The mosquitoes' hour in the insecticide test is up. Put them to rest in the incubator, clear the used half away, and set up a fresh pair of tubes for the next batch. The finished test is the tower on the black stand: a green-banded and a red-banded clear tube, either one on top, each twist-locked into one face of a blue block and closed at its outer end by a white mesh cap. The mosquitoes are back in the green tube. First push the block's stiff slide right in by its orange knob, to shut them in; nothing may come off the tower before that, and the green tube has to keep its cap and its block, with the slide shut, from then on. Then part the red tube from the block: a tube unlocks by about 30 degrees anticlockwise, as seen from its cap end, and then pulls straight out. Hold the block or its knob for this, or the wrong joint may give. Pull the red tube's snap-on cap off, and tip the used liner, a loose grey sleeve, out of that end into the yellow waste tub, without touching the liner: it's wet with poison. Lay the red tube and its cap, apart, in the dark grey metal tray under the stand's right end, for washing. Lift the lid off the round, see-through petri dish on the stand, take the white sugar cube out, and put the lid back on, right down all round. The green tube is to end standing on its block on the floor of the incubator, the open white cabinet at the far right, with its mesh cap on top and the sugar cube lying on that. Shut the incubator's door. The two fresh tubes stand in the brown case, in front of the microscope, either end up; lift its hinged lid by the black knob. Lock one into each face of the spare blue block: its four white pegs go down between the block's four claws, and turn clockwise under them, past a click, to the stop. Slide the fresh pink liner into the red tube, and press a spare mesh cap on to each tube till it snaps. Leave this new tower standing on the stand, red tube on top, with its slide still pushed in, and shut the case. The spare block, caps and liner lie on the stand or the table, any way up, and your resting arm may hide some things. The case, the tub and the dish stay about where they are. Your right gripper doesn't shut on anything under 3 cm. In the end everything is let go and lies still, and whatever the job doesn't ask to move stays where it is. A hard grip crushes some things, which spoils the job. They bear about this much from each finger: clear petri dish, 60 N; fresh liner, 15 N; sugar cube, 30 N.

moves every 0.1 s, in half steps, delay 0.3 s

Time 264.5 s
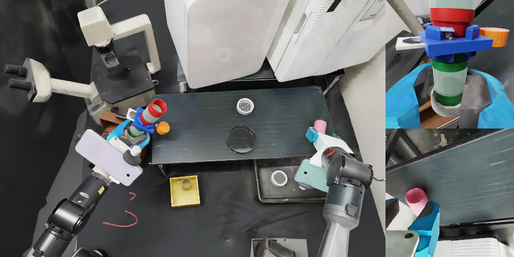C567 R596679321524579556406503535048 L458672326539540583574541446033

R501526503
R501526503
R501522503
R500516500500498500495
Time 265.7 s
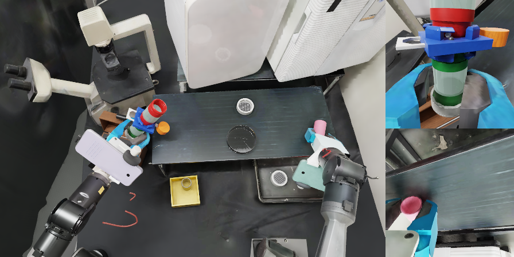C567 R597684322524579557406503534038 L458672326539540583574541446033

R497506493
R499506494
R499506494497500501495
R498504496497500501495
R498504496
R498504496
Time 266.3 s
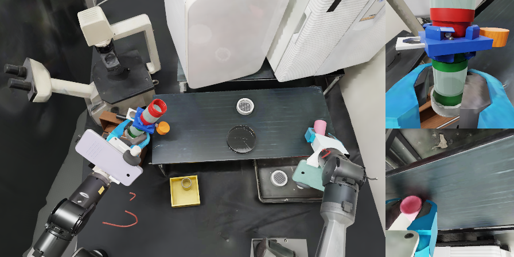C567 R597684322524578557406504534035 L458672326539540583574541446033

R498504496
R498504496
R498504496
R498504496
R499504497
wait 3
R498492499
R498480499
R498458499
R502434504
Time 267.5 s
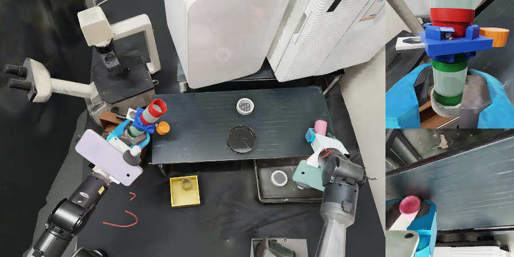C567 R597684322524579557406504534034 L458672326539540583574541446033

R507428512507500497500
R510428521511500495500
R510448524511500495500
R510462524511500495500
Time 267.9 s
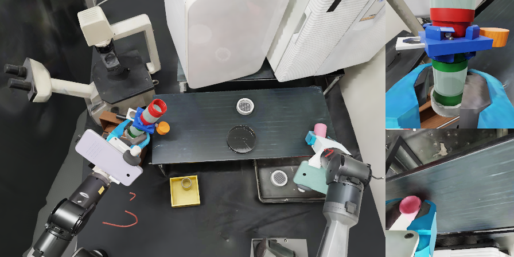C567 R596679319522582553406503535034 L458672326539540583574541446033

R510468524509498494500
R510468524511498495500
R510468524511498495500
R512468525512498493500
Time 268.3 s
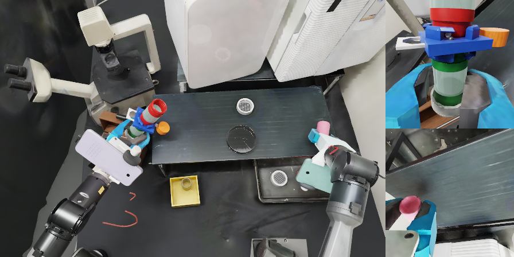C567 R596677319522582552406502535034 L458672326539540583574541446033

R509472523511498495500
R507480519508500496500
R504486512
R501494506
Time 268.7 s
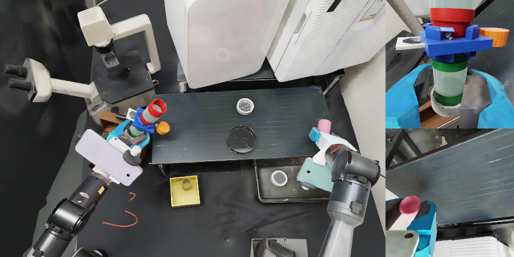C567 R596675320523581554406503534034 L458672326539540583574541446033

hold
hold
hold
hold
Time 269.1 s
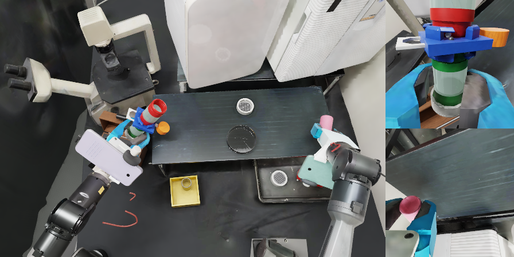C567 R597673322523579556406503535034 L458672326539540583574541446033

R494502501501502506500
R488502504503504509500
R473502508505510521500
R461504512509514530500
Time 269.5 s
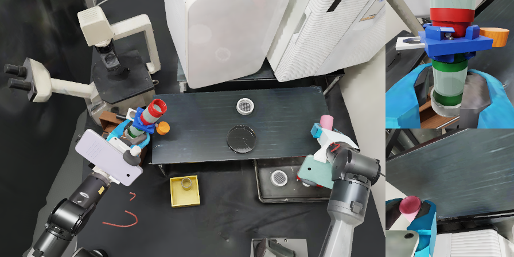C567 R597673322524579556406503535034 L458672326539540583574541446033

R446504516510518538500
R437508515510520543500
R432508514507520546500
R432506514506520548500
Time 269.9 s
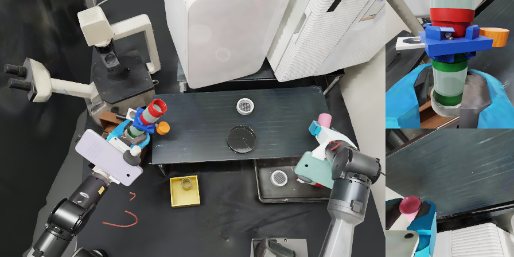C567 R593673324519579558409491542034 L458672326539540583574541446033

R431504513506520548500
R429504512506520548500
R427502511503520548500
R427500511501520549500
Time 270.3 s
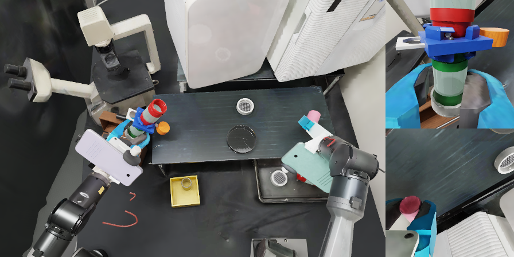C567 R584673327507579561420468551034 L458672326539540583574541446033

R427498511501520549500
R427498508500520550500
R425496507498520549500
R425494507498518549500
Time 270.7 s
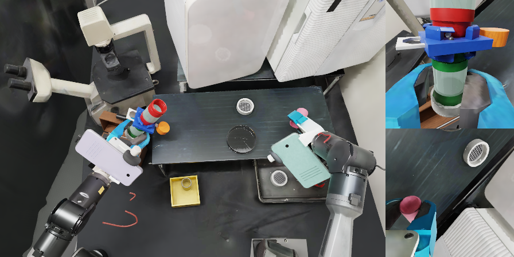C567 R574672330496577564438448559034 L458672326539540583574541446033

R425492507495518550500
R423492506495518550500
R423488503494516549500
R423488503494516549500
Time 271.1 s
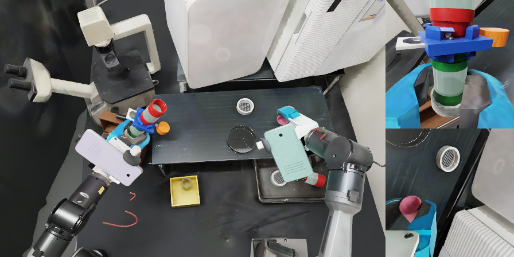C567 R563671332484574566464434566034 L458672326539540583574541446033

R424484502491516549500
R424482502490514551500
R424480502488514550500
R422478500488512550500
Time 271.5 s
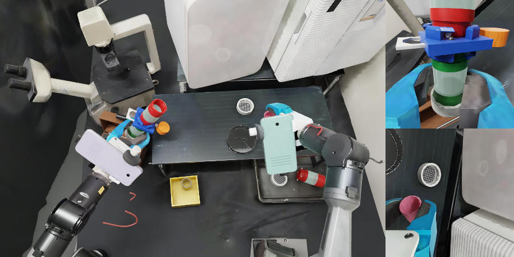C567 R554669334474570566486429570034 L458672326539540583574541446033

R422476498486512549500
R421476495485512550500
R422474493484512549500
R424472492484510549500
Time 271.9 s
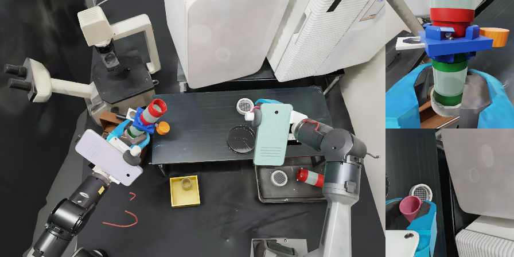C567 R544666336463565566512433573034 L458672326539540583574541446033

R425468493482510548500
R424466492481508550500
R425464490481508550500
R426462488479506549500
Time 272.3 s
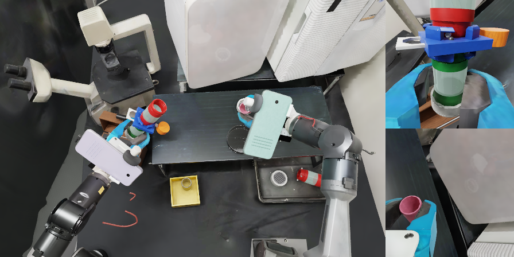C567 R534661336454560565534444575034 L458672326539540583574541446033

R427460487478506550500
R430458486476506549500
R431458484476504549500
R431456484475502548500
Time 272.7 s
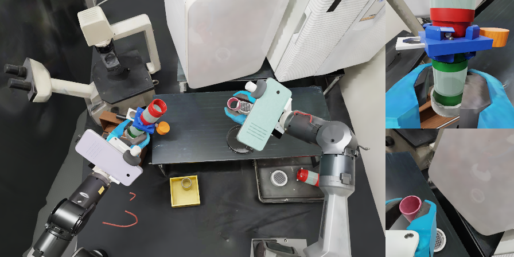C567 R524656337444553564552463577034 L458672326539540583574541446033

R432454483475502548500
R433452481473500547500
R434452480472500549500
R434450480472498549500
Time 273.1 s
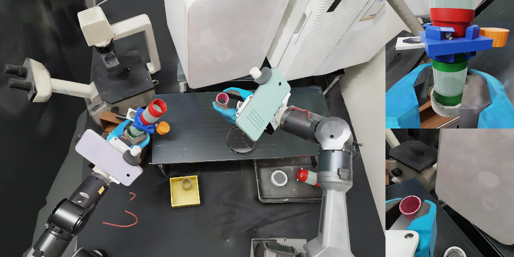C567 R515650337435546561563486577034 L458672326539540583574541446033

R437450479470498547500
R438450477469496546500
R441448477469496546500
R442448475467494545500
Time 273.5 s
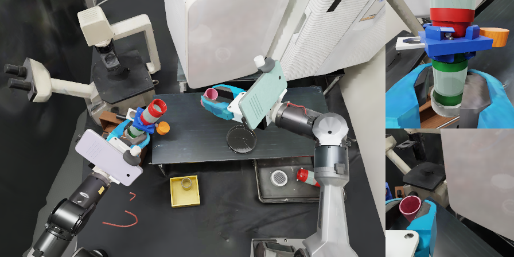C567 R506643336427537558566513574034 L458672326539540583574541446033

R443448473467492545500
R445448475466492542500
R446450473466492542500
R446452473465490541500
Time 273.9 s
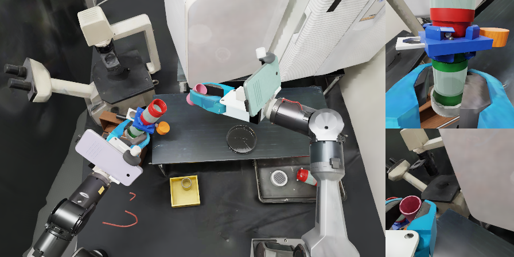C567 R499637335421529553561539569034 L458672326539540583574541446033

R452468475472490534500
R461484479480492525500
R469494481486494517500
R474502485487496515500
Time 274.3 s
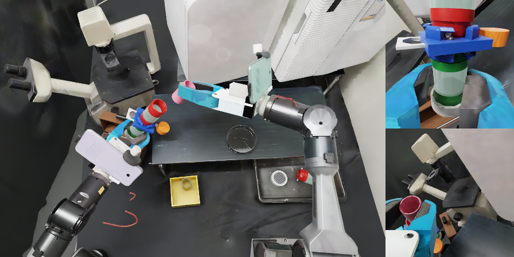C567 R491631333415522548550561562034 L458672326539540583574541446033

R482500488489496512500
R485502490493496510500
R485502490494496508500
R483508489496496507500
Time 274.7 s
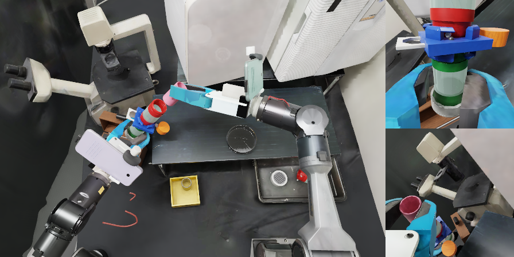C567 R487631332413519545545567559034 L458672326539540583574541446033

R486506488496498507500
R491502492497498505500
R494496491498498506500
R493492488498496506500
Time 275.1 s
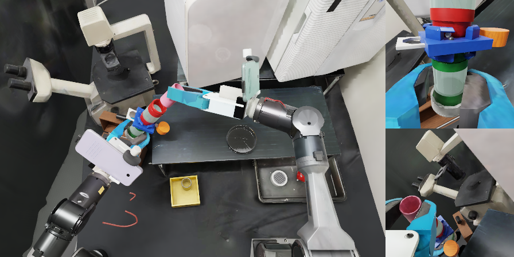C567 R486633331413519545545568558034 L458672326539540583574541446033

R493492488498496506500
R495492487498496506500
R495494489499496504500
R497496491
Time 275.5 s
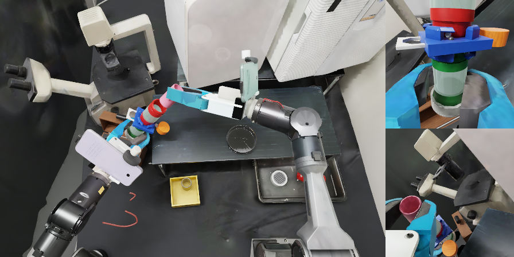C567 R485633332413519545544569558034 L458672326539540583574541446033

R497496491
R498498492
R499498494
hold
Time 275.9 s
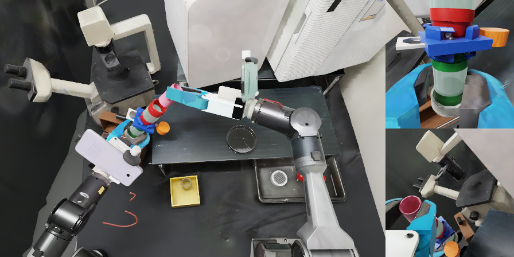C567 R485633331412517545543570558034 L458672326539540583574541446033

hold
hold
hold
R497500498499502504500
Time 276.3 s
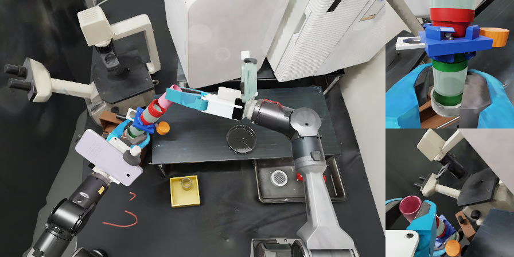C567 R485633331412517544542570558034 L458672326539540583574541446033

R494502498502502508500
R493506500502502508500
R492506504501502506500
R496506507
R497508508
R497510508
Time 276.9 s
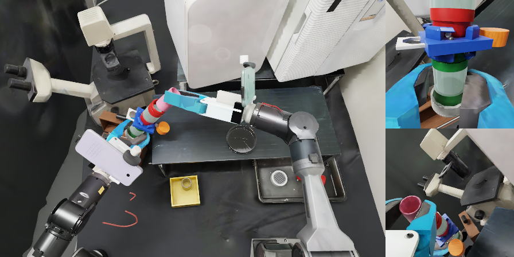C567 R483634329411513543539571558034 L458672326539540583574541446033

R496510507
R499508509
R502506511
R503506514
